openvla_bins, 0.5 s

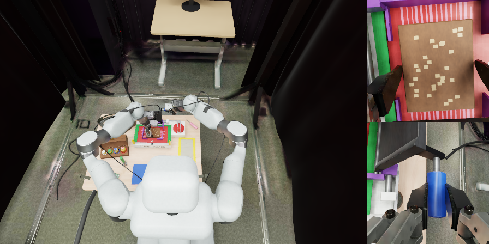R -122 -89 1429, -54 6 84, 2 -100 8, 20. L -223 76 1453, 19 50 84, -1 86 -51, 79. Camera 1366, 2 -51 -86

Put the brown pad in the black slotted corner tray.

128 128 128 128 128 128 19 125 117 108 128 128 127 172
